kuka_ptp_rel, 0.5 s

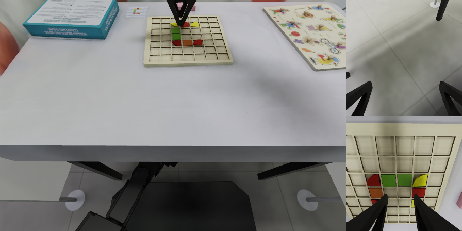R joints -103 4 115 -55 -104 45 76, 643 6 51, -1 -1 -100, 100 2 -1, 39. L joints -9 -4 -21 79 -11 -10 -17, 445 44 -377, 68 -37 -63, -56 -82 -12, 99. Torso joints 200. Base. Camera 217 26 274, 49 0 -87, -1 -100 -1

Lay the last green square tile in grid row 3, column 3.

R: PTP_REL {A1 -8.26, A2 8.75, A3 2.32, A4 -6.35, A5 -4.55, A6 3.63, A7 2.05}
R: GRIP(40.4)
